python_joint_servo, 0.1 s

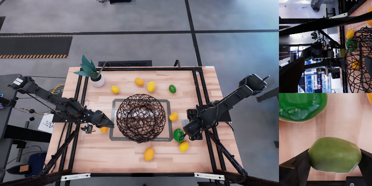R joints 34 75 40 -56 1 34, -102 -311 74, 2 -1 -100, 100 0 2, 55. L joints -24 50 24 16 -3 88, -127 153 247, -35 -92 -18, 4 18 -98, 79. Camera -253 14 919, 41 0 -91, 0 -100 0
right.servo_j([0.600, 1.306, 0.706, -0.980, 0.011, 0.597])
right.gripper.move(0.055)
left.servo_j([-0.421, 0.873, 0.412, 0.286, -0.056, 1.529])
left.gripper.move(0.079)

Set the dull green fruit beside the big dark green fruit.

right.servo_j([0.606, 1.354, 0.591, -0.833, -0.005, 0.605])
right.gripper.move(0.015)
left.gripper.move(0.080)
